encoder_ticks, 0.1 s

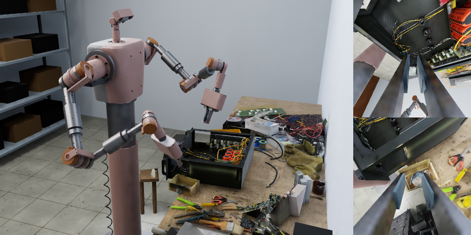R joints 125 -57 -101 -98 61 100 -32, 455 -325 139, 27 42 -87, 83 -55 0, 26. L joints -144 -105 134 -68 -52 107 -114, 494 12 225, -21 -30 -93, 80 -60 1, 11. Camera 941 -1678 879, -32 88 -34, 94 34 0
3465,1404,899,928,2743,3187,1680,26,405,852,3573,1279,1462,3269,750,11

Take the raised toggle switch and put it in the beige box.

3462,1404,896,929,2740,3186,1680,26,394,831,3574,1293,1455,3267,729,8
